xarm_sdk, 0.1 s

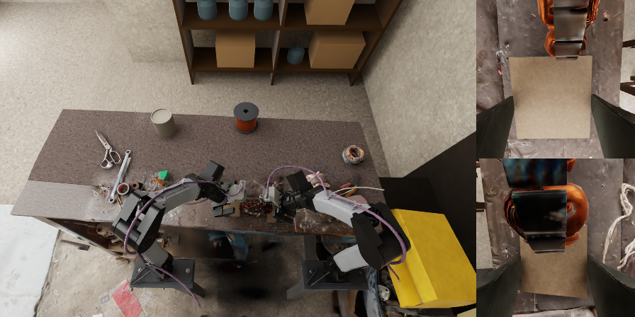R 218 -118 25, 4 63 -78, 100 -9 -2, 66. L 242 78 43, -3 -64 -77, -100 6 -1, 80. Camera -141 23 995, 54 2 -84, 1 -100 -2
right.set_servo_cartesian([218.4, -117.9, 25.5, -178.6, -38.9, 84.0])
right.set_gripper_position(649)
left.set_servo_cartesian([241.5, 78.0, 42.8, -179.4, -39.6, -93.8])
left.set_gripper_position(784)

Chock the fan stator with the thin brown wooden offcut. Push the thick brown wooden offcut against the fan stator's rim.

right.set_servo_cartesian([218.4, -118.0, 25.5, -178.5, -38.9, 84.0])
right.set_gripper_position(540)
left.set_servo_cartesian([231.7, 72.0, 30.3, -181.0, -39.1, -92.7])
left.set_gripper_position(689)
